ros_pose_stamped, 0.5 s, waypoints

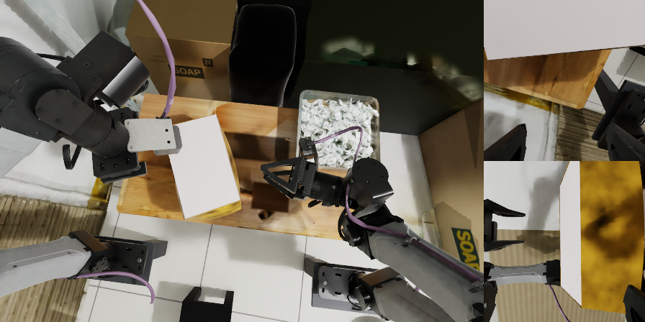R 218 -58 180, 17 98 -14, 4 -15 -99, 90. L 207 193 253, 0 -2 -100, -94 -34 1, 58. Camera 102 -14 701, 26 3 -97, 11 -99 0
right_pose: {position: {x: 0.2185, y: -0.0577, z: 0.1802}, orientation: {x: -0.754, y: 0.041, z: -0.076, w: 0.651}}
right_gripper: {position: 0.0895}
left_pose: {position: {x: 0.2066, y: 0.1927, z: 0.2532}, orientation: {x: 0.819, y: -0.574, z: 0.006, w: 0.010}}
left_gripper: {position: 0.0576}

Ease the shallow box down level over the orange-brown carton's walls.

finished: true
